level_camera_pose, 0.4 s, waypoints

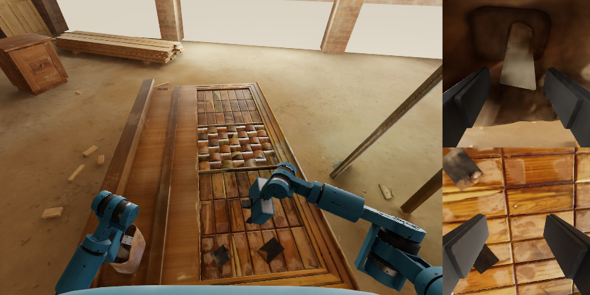R 114 759 436, -27 96 7, 0 -8 100, 54. L -360 766 306, -19 98 0, -3 -1 -100, 53. Base. Camera 891, 0 68 74, 100 -1 0
R529690359473596507500492600054 L410692327481598500497499400053 B500500500

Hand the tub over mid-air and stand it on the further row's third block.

R527688360471595508506493600048 L410691327481598500497500400051
